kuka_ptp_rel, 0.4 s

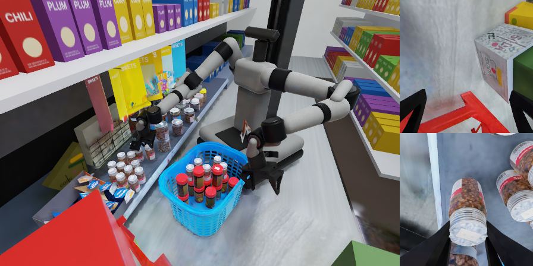R joints -53 -3 -37 -43 -50 75 -91, 549 -145 117, -14 -8 -99, 65 -76 -3, 34. L joints -18 92 -10 -120 -27 -60 -92, 341 422 210, -5 47 -88, -22 86 47, 89. Camera 781 687 761, -45 -69 -56, -84 55 0

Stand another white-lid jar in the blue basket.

R: PTP_REL {A1 -0.59, A2 0.53, A3 -1.51, A4 -2.90, A5 0.95, A6 0.30, A7 0.06}
R: GRIP(0.0)
